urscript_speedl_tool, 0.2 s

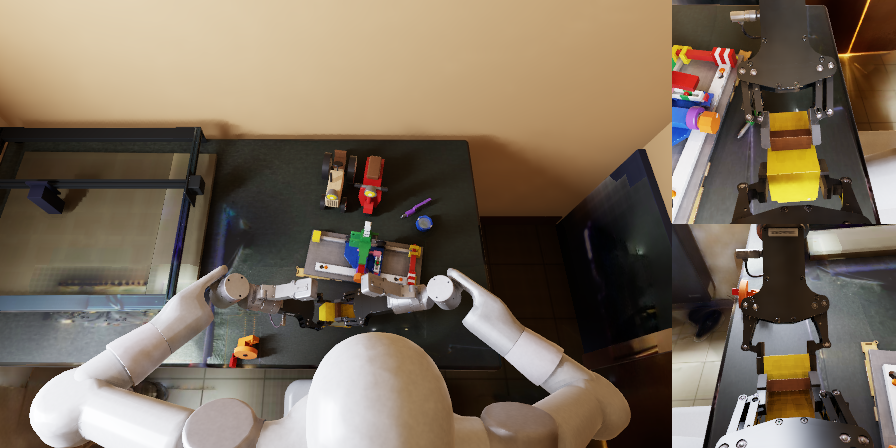R 11 1073 264, -90 44 -4, -3 4 100, 38. L -32 1087 263, 80 60 -3, 1 -6 -100, 46. Camera 1191, 0 91 42, 100 0 0

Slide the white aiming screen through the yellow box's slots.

speedl(in_tool([0.010, 0.001, -0.003, 0.00, 0.03, -0.02]), a=5) # right
rq_move(255) # right
speedl(in_tool([-0.013, -0.002, 0.001, 0.02, -0.04, -0.02]), a=5) # left
rq_move(251) # left
